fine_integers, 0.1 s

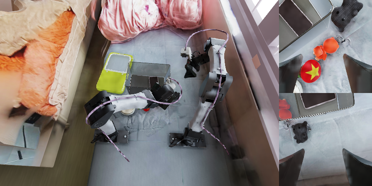R 388 -218 185, 10 65 -76, 98 -20 -5, 83. L 230 -60 110, 63 -33 -71, -58 -80 -15, 87. Camera -195 39 940, 48 3 -88, 5 -100 -1
38763,-21833,18550,-20095,-15998,-6964,8263,22972,-5955,10982,26429,-9575,11581,8700

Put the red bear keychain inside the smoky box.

38597,-21748,15982,-18297,-16212,-8090,8368,23612,-6957,11377,26452,-9183,11876,8700
